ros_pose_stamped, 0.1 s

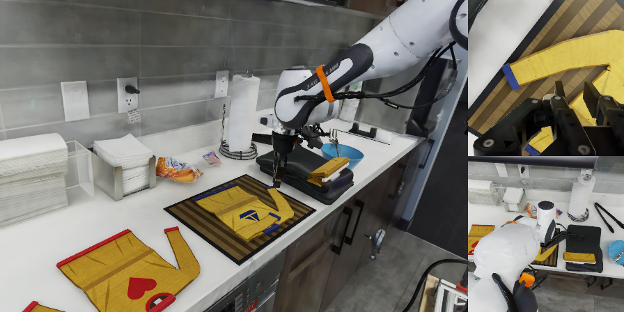R 564 -171 76, -1 -1 -100, -55 83 0, 27. Camera 181 638 538, 52 -75 -41, -79 -60 11
pose: {position: {x: 0.5645, y: -0.1710, z: 0.0758}, orientation: {x: 0.288, y: -0.958, z: 0.003, w: 0.005}}
gripper: {position: 0.0270}

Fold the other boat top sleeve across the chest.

pose: {position: {x: 0.6096, y: -0.2201, z: 0.0647}, orientation: {x: 0.484, y: -0.875, z: -0.001, w: 0.003}}
gripper: {position: 0.0218}
